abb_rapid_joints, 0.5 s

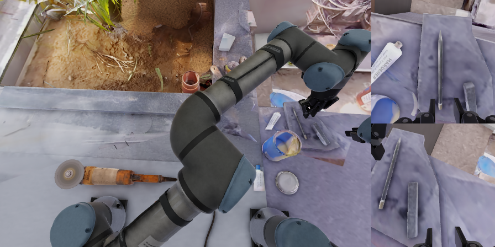R joints -123 -93 -128 -38 107 -57, 362 -604 112, 31 14 -94, 42 -91 0, 30. L joints -137 -154 -26 -95 74 -59, 430 -460 107, -25 -13 -96, 23 -97 7, 26. Camera 101 -3 780, 36 4 -93, 7 -100 -2
T_ROB_R: MoveAbsJ [-123.1,-93.5,-127.8,-37.9,107.0,-56.7], vmax, fine, tool0;
T_ROB_R: g_MoveTo 30.1;
T_ROB_L: MoveAbsJ [-137.2,-153.6,-25.5,-95.4,74.3,-59.3], vmax, fine, tool0;
T_ROB_L: g_MoveTo 26.2;

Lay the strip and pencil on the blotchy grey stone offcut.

T_ROB_R: g_MoveTo 29.6;
T_ROB_L: MoveAbsJ [-137.1,-153.7,-25.5,-95.4,74.3,-59.2], vmax, fine, tool0;
T_ROB_L: g_MoveTo 25.8;
